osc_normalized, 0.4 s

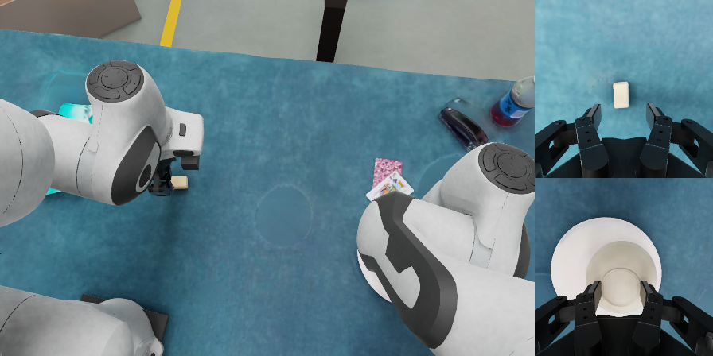R 277 -236 110, -9 1 -100, -24 97 3, 46. L 315 231 84, -1 1 -100, -97 -24 1, 54. Camera 81 -21 891, 31 8 -95, 24 -97 0

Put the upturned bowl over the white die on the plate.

[0.001, -0.033, -0.115, -0.001, -0.004, -0.010, 0.86, 0.001, 0.003, 0.000, -0.002, 0.003, -0.001, -0.27]
